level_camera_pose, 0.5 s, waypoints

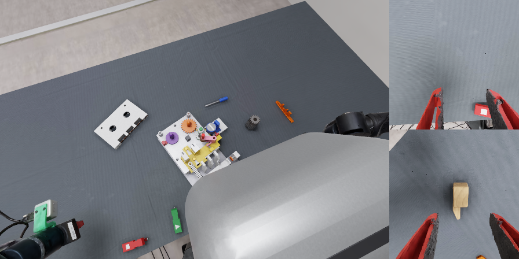R 436 709 204, 1 100 1, -96 1 28, 45. L -339 597 -53, 0 97 26, 92 -10 37, 36. Camera 773, 0 93 38, 100 0 0
R609677301501600501404501528045 L415649237500597526592490537036

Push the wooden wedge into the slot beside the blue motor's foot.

R609677300501600500404501528046 L415649237500597526592490537037
